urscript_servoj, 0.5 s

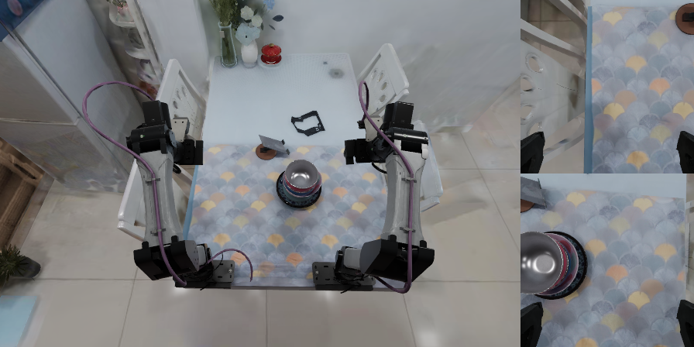R joints -11 74 88 -73 -9 -14, 294 -258 315, 52 7 -85, 10 -99 -2, 90. L joints 13 73 91 -80 6 11, 270 273 325, 48 0 -88, 0 -100 1, 90. Camera -191 31 976, 52 2 -85, 2 -100 -1
servoj([-0.1938, 1.2919, 1.5274, -1.2763, -0.1644, -0.2402]) # right
rq_move(0) # right
servoj([0.2235, 1.2788, 1.5873, -1.3900, 0.1104, 0.1914]) # left
rq_move(0) # left

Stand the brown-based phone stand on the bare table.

servoj([-0.1121, 1.4003, 1.4377, -1.0325, -0.3625, -0.3666]) # right
